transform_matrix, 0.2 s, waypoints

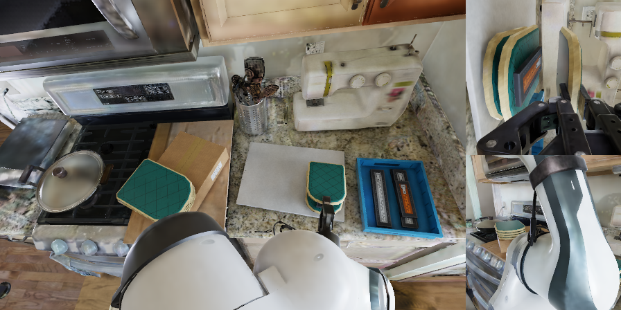R 437 -356 109, 97 -17 -18, 18 -3 98, 14. Camera 142 -205 847, 53 16 -83, 7 -99 -15
matrix: 0.168 0.178 0.970 0.437 0.986 -0.030 -0.166 -0.356 0.000 0.984 -0.180 0.109; gripper: 0.014

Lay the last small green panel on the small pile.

matrix: 0.178 0.204 0.963 0.435 0.984 -0.037 -0.174 -0.355 0.000 0.978 -0.207 0.086; gripper: 0.000
